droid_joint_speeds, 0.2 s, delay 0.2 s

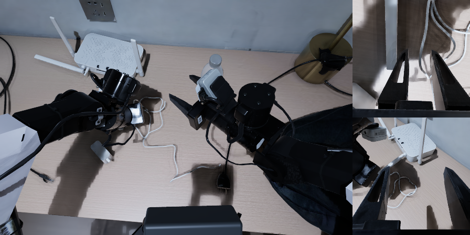R joints 41 99 -59 -35 2 -10, 398 -16 210, 68 69 -26, 71 -70 1, 60. L joints -32 112 -84 27 14 -35, 398 130 55, 37 -10 -92, 11 -98 15, 22. Camera 141 6 687, 37 -1 -93, -2 -100 0

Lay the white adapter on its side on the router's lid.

[0.00, 0.00, 0.00, 0.00, 0.00, 0.00, 0.44, -0.02, -0.22, -0.01, 0.26, -0.03, -0.37, 0.43]
